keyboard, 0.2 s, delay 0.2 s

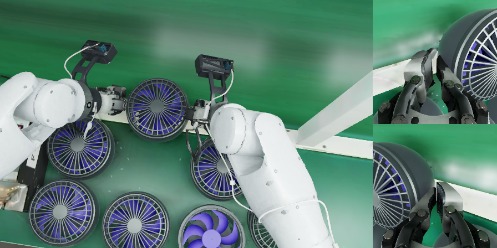R 16 876 227, -36 85 38, 92 39 0, 0. L -136 877 250, 46 86 24, 88 -38 -29, 0. Camera 918, 0 98 22, 100 0 0

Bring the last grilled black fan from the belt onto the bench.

R> a1 r21 s1 L> d1 r21
